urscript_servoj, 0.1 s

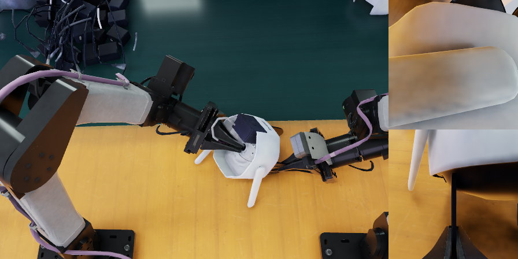R joints 2 103 30 -33 -63 -107, 163 -126 40, -15 89 -44, 99 16 -1, 3. L joints -31 110 47 -4 77 -81, 191 -27 99, -42 -88 -21, 70 -47 54, 5. Camera -12 -15 690, 37 11 -92, 2 -99 -11
servoj([0.0293, 1.7938, 0.5266, -0.5806, -1.0992, -1.8673]) # right
rq_move(247) # right
servoj([-0.5430, 1.9185, 0.8284, -0.0621, 1.3392, -1.4134]) # left
rq_move(242) # left

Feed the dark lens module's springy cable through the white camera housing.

servoj([0.0335, 1.7938, 0.5256, -0.5724, -1.1026, -1.8756]) # right
rq_move(255) # right
servoj([-0.5433, 1.9223, 0.8332, -0.0781, 1.3326, -1.4030]) # left
rq_move(205) # left
